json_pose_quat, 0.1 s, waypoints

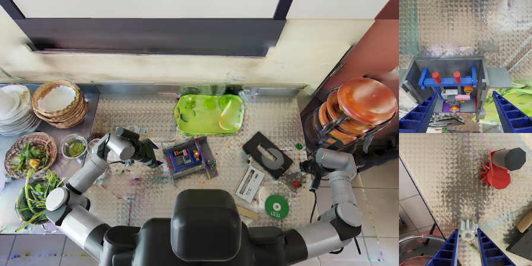R 345 -566 21, 0 -1 -100, 29 96 -1, 27. L 404 178 100, 13 -38 -92, 94 34 0, 77. Camera 44 -2 1171, 41 -2 -91, 0 -100 2
{"right": {"position": [0.345, -0.566, 0.021], "rotation": [0.001, 0.148, 0.989, -0.005], "gripper": 0.027}, "left": {"position": [0.404, 0.178, 0.100], "rotation": [0.166, 0.562, 0.801, -0.118], "gripper": 0.077}}

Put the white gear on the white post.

{"right": {"position": [0.346, -0.562, 0.036], "rotation": [-0.001, 0.144, 0.990, 0.000], "gripper": 0.000}, "left": {"rotation": [0.171, 0.562, 0.801, -0.115], "gripper": 0.079}}
